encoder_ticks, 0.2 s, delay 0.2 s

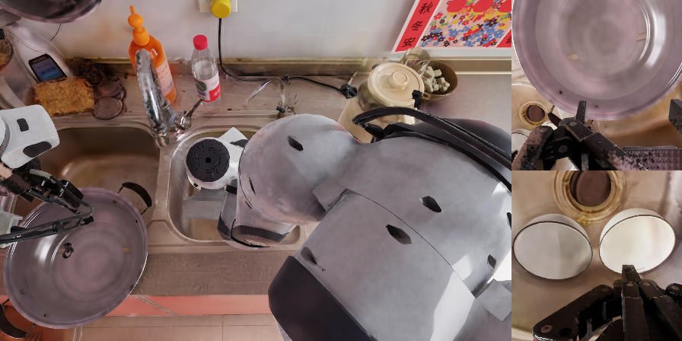R joints 58 38 -20 -123 -31 177 74, 492 86 -8, 38 5 -92, 1 100 6, 0. L joints -27 -40 37 -161 27 124 -1, 331 348 212, 0 0 -100, 26 97 0, 79. Camera 93 8 818, 44 -2 -90, -2 -100 1
2706,2479,1824,654,1693,4058,2889,0,1739,1588,2466,214,2357,3456,2040,79

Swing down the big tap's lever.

2822,2481,1690,624,1577,4133,2846,0,1739,1588,2466,214,2357,3456,2040,79
